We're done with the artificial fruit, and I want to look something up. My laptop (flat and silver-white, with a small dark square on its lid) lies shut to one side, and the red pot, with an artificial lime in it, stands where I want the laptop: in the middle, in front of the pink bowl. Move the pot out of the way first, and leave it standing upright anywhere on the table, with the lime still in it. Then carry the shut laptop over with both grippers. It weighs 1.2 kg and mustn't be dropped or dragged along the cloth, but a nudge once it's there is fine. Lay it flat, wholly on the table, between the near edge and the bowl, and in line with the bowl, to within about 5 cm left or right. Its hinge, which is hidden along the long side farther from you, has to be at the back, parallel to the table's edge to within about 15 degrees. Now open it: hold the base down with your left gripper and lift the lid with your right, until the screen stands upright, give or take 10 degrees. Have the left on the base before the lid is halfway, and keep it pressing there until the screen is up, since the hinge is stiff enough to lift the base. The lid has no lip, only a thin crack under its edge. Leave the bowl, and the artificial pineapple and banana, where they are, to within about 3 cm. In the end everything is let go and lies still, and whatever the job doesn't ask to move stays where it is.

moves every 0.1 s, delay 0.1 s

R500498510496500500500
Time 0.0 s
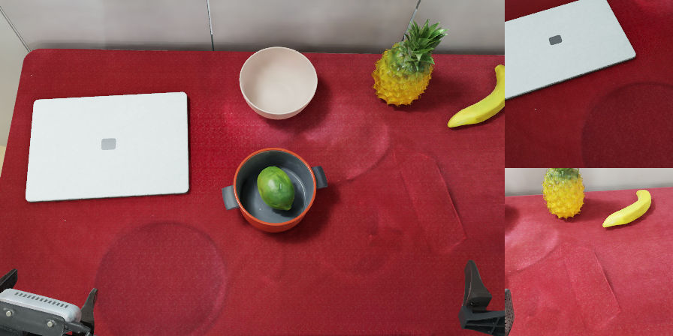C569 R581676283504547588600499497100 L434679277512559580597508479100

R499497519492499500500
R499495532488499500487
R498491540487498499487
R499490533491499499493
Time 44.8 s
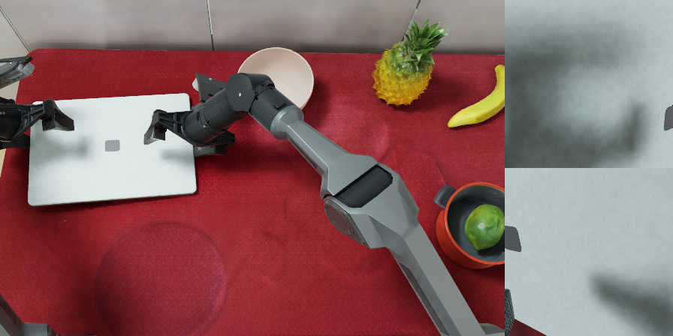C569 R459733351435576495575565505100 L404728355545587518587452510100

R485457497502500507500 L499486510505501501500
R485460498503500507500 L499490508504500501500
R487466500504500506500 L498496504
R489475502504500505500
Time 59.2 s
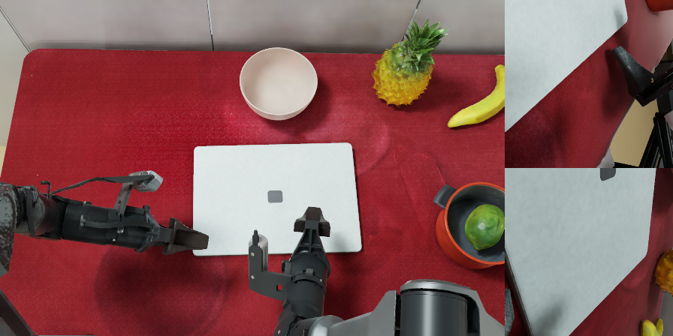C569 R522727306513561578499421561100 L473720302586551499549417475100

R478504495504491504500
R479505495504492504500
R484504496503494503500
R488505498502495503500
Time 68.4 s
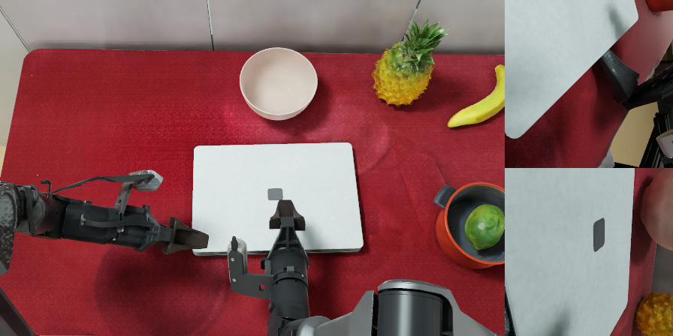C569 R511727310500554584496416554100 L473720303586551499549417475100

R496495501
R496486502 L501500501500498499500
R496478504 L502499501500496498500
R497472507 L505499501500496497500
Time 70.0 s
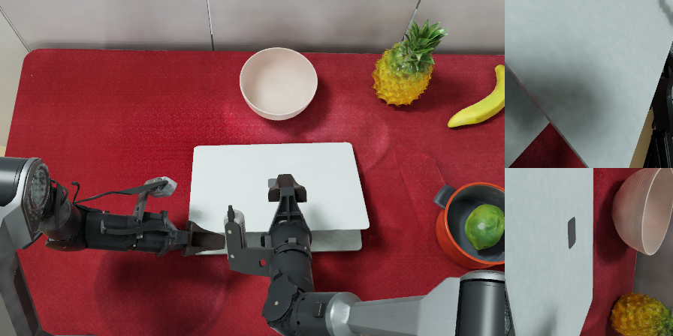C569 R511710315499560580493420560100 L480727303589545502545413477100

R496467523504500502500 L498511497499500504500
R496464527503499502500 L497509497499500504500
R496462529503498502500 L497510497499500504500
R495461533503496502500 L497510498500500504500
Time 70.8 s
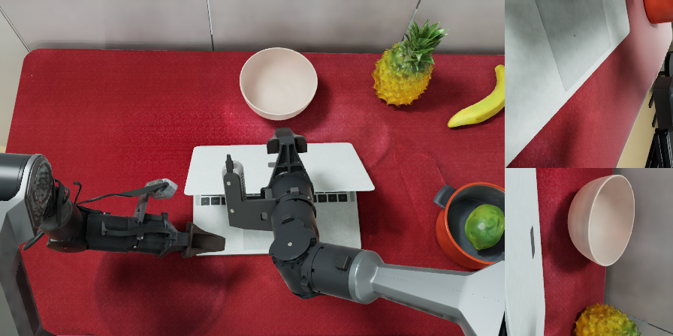C569 R510697328494560580492420560100 L480728303589545502545413477100

R494466548503493502500 L497509498499500504500
R494470546503493502500 L497509498499500504500
R494476542503494501500 L497509498499500504500
R494481533502495501500 L497509498499500504500
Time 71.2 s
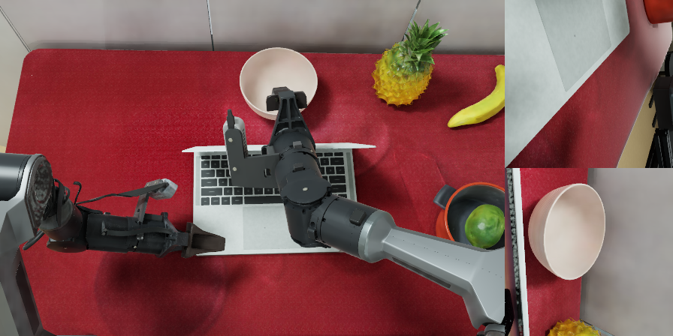C569 R509688343489560579489420559100 L480728303589545502545413477100

R494485529502496501500 L497509498499500504500
R494488527502496501500 L497509498499500504500
R494489525502497501500 L497509498499500504500
R495490523502497501500 L498508498499500503500
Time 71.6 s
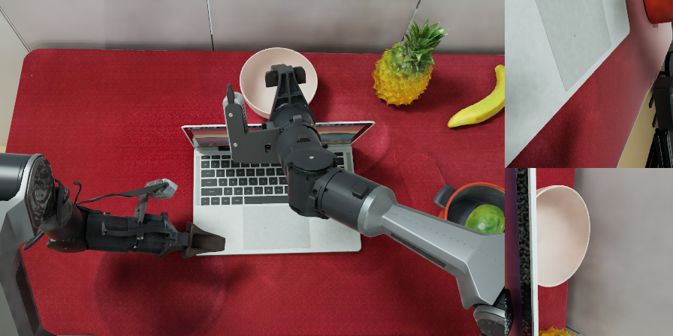C569 R508686350487561579487420559100 L480728303589545502545413477100

R495491519502497501500 L498507499499500503500
R496492517502497502500 L498507499499500503500
R496493517502498502500 L498507499499500503500
R496493518502498502500 L498507498499500503500
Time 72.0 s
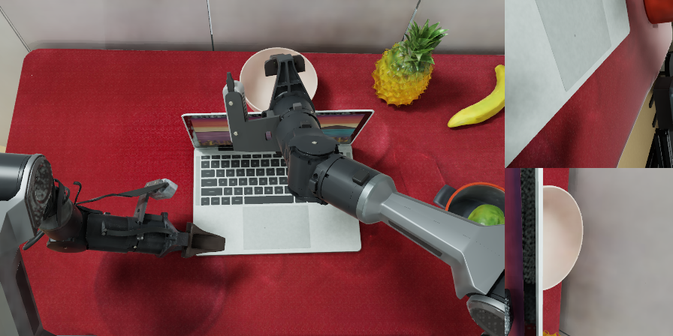C569 R508685353486561578487421559100 L480728303589546502545414477100

R495493518502498501500 L498507498499500503500
R495494516502498501500 L498507498499500503500
R495494512502498501500 L498507499499500503500
R496494510502498502500 L498507499499500503500
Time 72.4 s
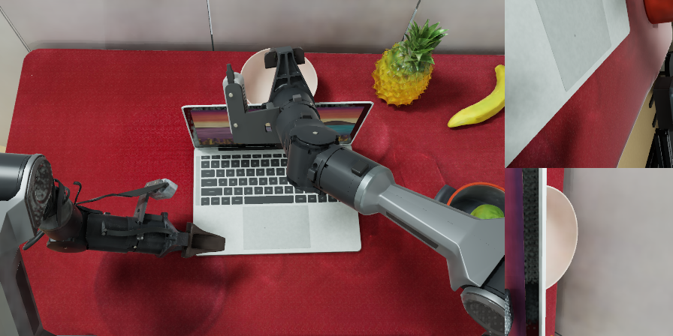C569 R508685356486561578487420559100 L480728303589546502545414477100

R496494509502498502500 L498507499499500503500
R496494509502498502500 L498507498499500503500
R496495509 L498507498499500503500
R496495507 L498507498499500503500
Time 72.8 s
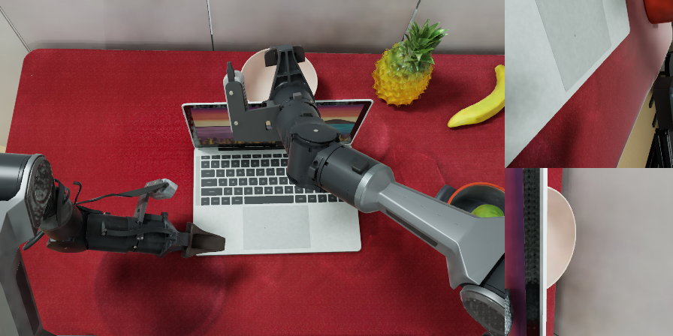C569 R508685357486560579487420559100 L480728303589546502545414477100

R496495504 L498507499
R496496502 L498507499499500503500
R496496501 L498507499499500503500
R497497500 L498507498499500503500
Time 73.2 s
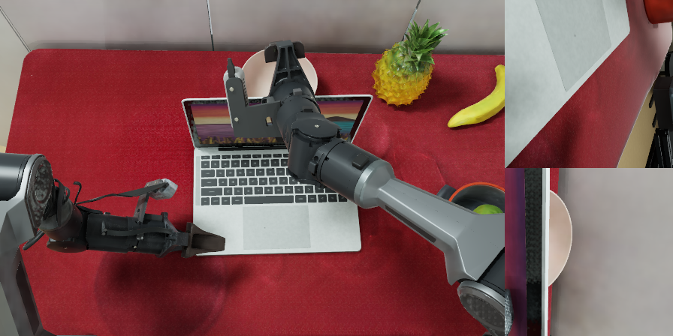C569 R508685359485560579486420558100 L480728303589546502545414477100

R497497500 L498507498499500503500
R497497500 L498507498499500503500
R497497500 L498507499499500503500
R498498499 L498507499
L498507499499500503500
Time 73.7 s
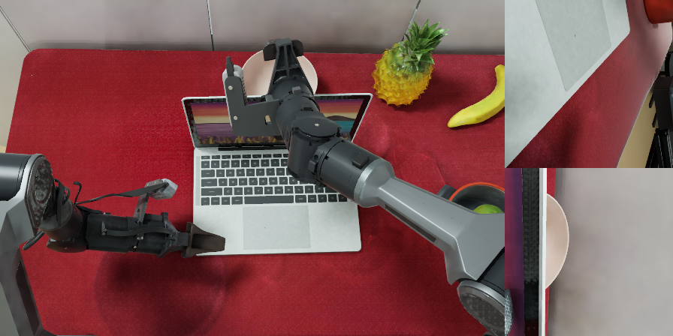C569 R507684359484559579487419558100 L480728303589546502545414477100

L498507498499500503500
L498507498499500503500
L498507498499500503500
R502500493 L497502499500500504500
R503499487 L497496499500501505500
R508499479 L494488498500501507500
R512502472 L491479497500501507500
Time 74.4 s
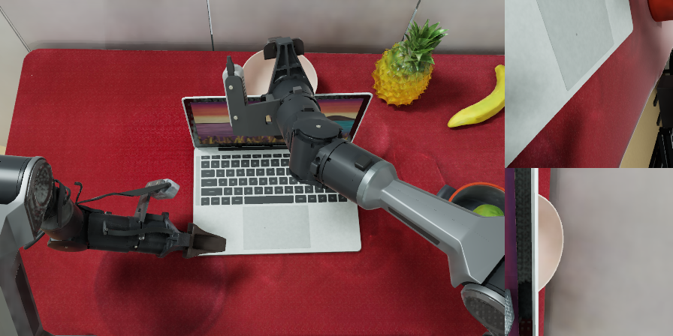C569 R507682358483557580487418556100 L480728303587549501548415476100

R520505468497501498500 L487470493500501506500
R526505468497502497500 L486465489500502504500
R523507476497503497500 L489472489
R522507480498503497500 L490476488500502501500
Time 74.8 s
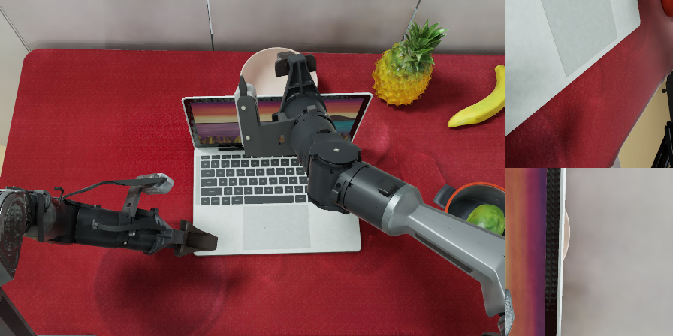C569 R511679349481557580487418555100 L475721302582557501555420476100

R522508481498503497500 L490478490500502501500
R522508482497502497500 L490478490
R520508484497502497500 L491480490500502500500
R515509488497502497500 L496484491
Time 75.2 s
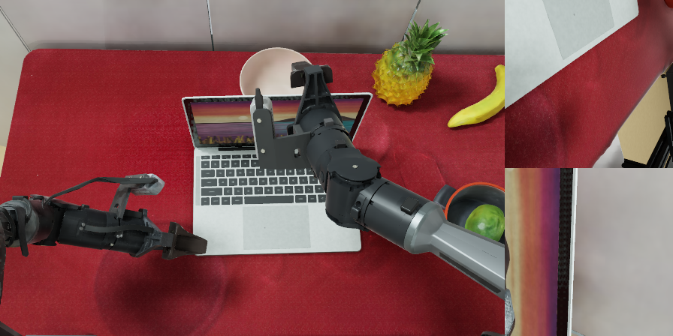C569 R516678345481556581488417555100 L471716300580560500559423476100

R515510489497503497500 L498484491
R514511489497502497500 L499484491499502498500
R515511489497502497500 L498484491
R514511489497502497500 L498484490499502498500
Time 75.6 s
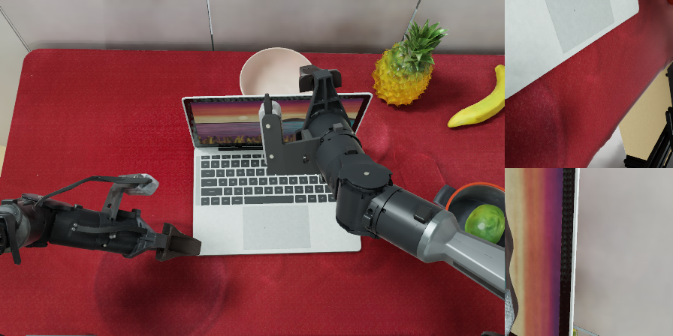C569 R518677343481556581488417554100 L469714299579562500560424476100

R514510489497503497500 L498484491500502498500
R514510490497503497500 L498485492500502498500
R512511491496502497500 L500487492500502497500
R510512493496502497500 L501490493500502497500
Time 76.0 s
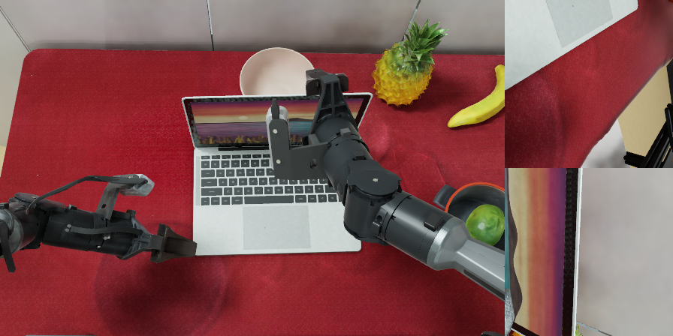C569 R520676341481555581488417554100 L468712298578563500561425475100

R509513494496502497500 L502491494500502497500
R508513495496503497500 L503491494499502497500
R508513495496503497500 L503491494499502497500
R509513495496503497500 L503491494500502497500
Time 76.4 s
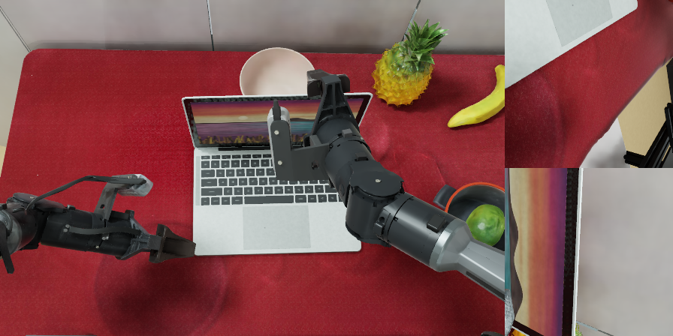C569 R520676341481556581488417554100 L468711297578563500561424475100

R507511496497502497500 L502493496500502497500
R504507497 L501496497
R502503498 L501498498
hold
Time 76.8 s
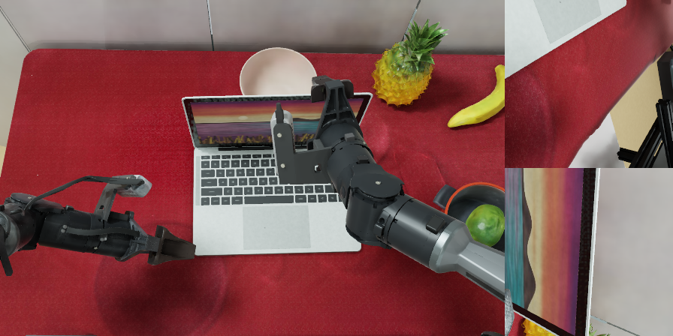C569 R522679340484558580487419557100 L468709296580560499558423475100

hold
hold
hold
hold
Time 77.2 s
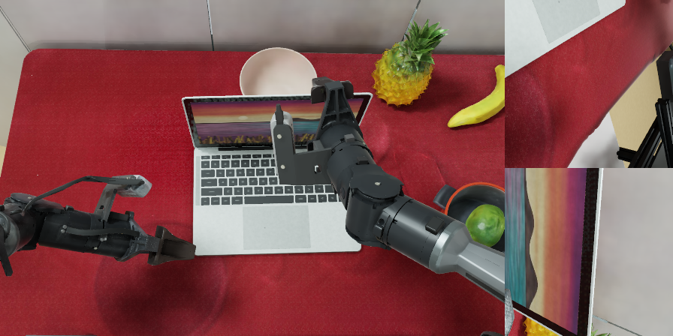C569 R522679339484559579487419557100 L468709296580560499558423475100

hold
hold
hold
hold
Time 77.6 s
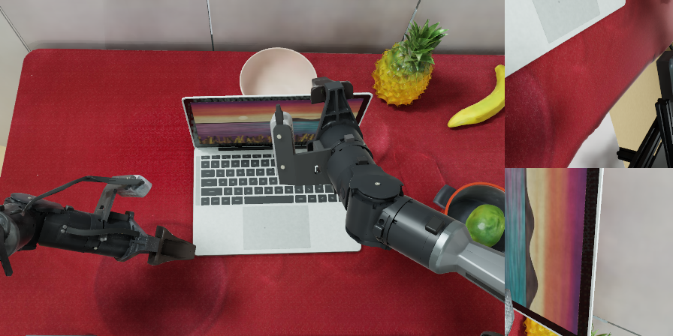C569 R522679339484559579487419557100 L468709296580560499558423475100

hold
hold
hold
hold
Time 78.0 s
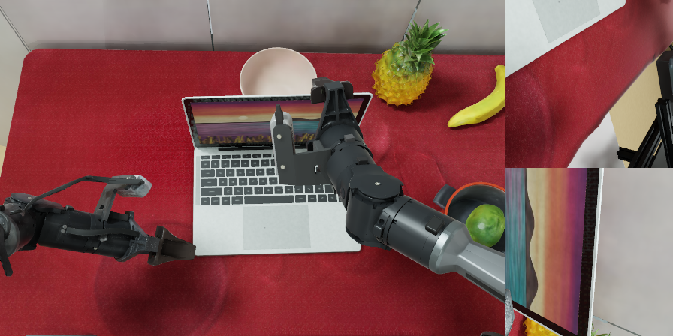C569 R522679339484559579487419557100 L468709296580560499558423475100

done
